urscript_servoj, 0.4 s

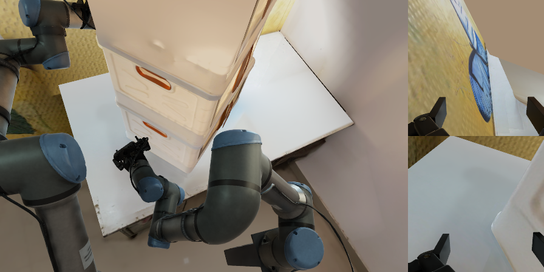R joints -21 -134 -114 22 46 17, 528 110 62, 83 22 -51, 39 -88 26, 87. L joints -89 -139 -49 -40 33 70, 882 38 370, 37 -84 -40, -88 -19 -43, 88. Camera 64 33 1002, 42 -23 -88, -24 -96 14
servoj([-0.3583, -2.3300, -1.9816, 0.3886, 0.7959, 0.2942]) # right
rq_move(0) # right
servoj([-1.5616, -2.4192, -0.8585, -0.6933, 0.5761, 1.2210]) # left
rq_move(0) # left

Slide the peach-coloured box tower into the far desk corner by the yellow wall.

servoj([-0.3923, -2.3320, -1.9599, 0.3889, 0.7929, 0.2825]) # right
